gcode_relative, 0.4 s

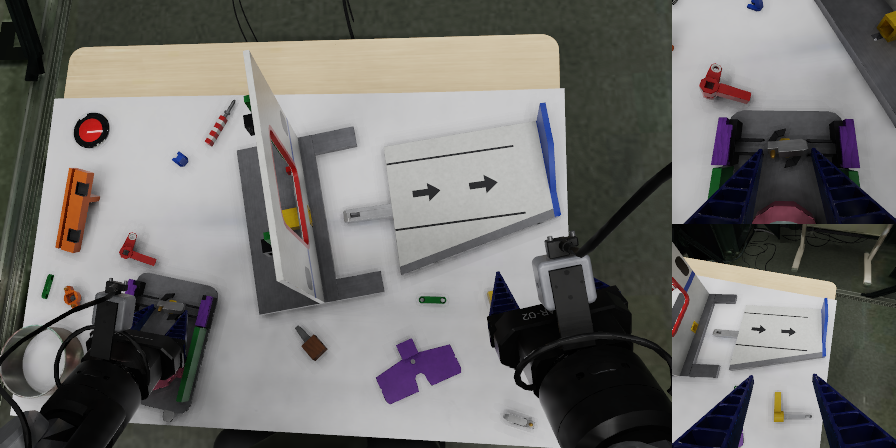R 244 -319 201, 72 19 -67, 26 -97 0, 60. L 202 150 27, 66 -9 -75, -15 -99 -1, 50. Camera 155 -203 856, 21 13 -97, 3 -99 -13

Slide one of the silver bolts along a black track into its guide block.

T1 G91 G1 X0.0 Y0.0 Z0.0 A0.0 B0.0 C0.0 S60.5
T2 G91 G1 X0.8 Y0.5 Z-0.1 A0.0 B0.0 C0.0 S49.7
